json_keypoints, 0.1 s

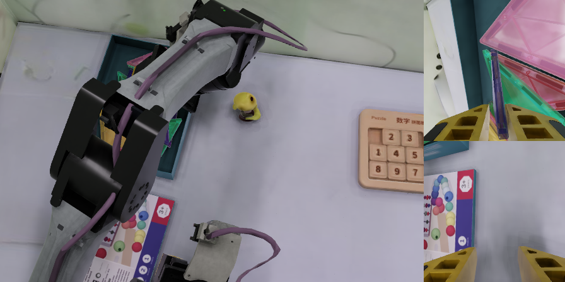R 148 43 60, 53 22 -82, -11 -94 -32, 33. L 426 153 46, 11 73 -68, -8 -67 -74, 12. Camera 56 -2 817, 35 4 -94, 11 -99 0
{"right": {"points": [84.7, 16.6, 157.7, 151.4, 68.0, 68.2, 145.5, 17.9, 50.9]}, "left": {"points": [413.2, 66.2, 127.1, 424.5, 142.6, 33.9, 427.2, 164.4, 57.7]}}

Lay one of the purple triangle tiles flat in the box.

{"right": {"points": [84.8, 16.5, 157.8, 151.6, 68.1, 68.3, 145.6, 17.5, 50.9]}, "left": {"points": [414.2, 66.4, 127.8, 425.5, 142.6, 34.5, 428.1, 163.8, 57.4]}}
